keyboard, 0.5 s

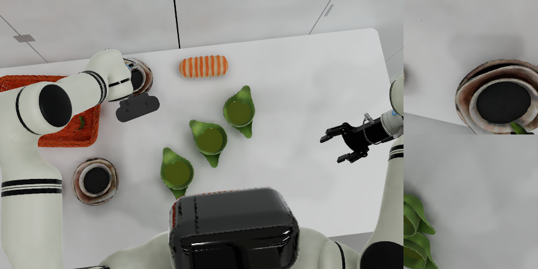R 317 855 154, -58 79 -22, 67 30 -68, 59. L -216 925 376, -17 90 41, -92 0 -39, 11. Camera 1032, 0 98 21, 100 0 0

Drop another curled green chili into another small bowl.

L> d3 f4 w2 e1 x11
